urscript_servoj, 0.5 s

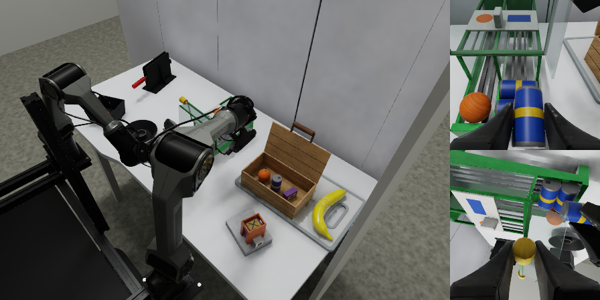R joints 15 98 -73 42 50 77, 359 -76 191, 23 60 -76, -96 3 -27, 21. L joints -71 116 -61 -97 -56 51, 289 -26 99, 86 -7 -50, -7 -100 2, 32. Camera -122 -603 836, 48 49 -73, 72 -70 0
servoj([0.2649, 1.7136, -1.2778, 0.7345, 0.8731, 1.3510]) # right
rq_move(202) # right
servoj([-1.2325, 2.0163, -1.0646, -1.6960, -0.9687, 0.8973]) # left
rq_move(173) # left

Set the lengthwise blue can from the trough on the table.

rq_move(208) # right
servoj([-1.2425, 2.0037, -1.0528, -1.7115, -0.9935, 0.8977]) # left
rq_move(186) # left
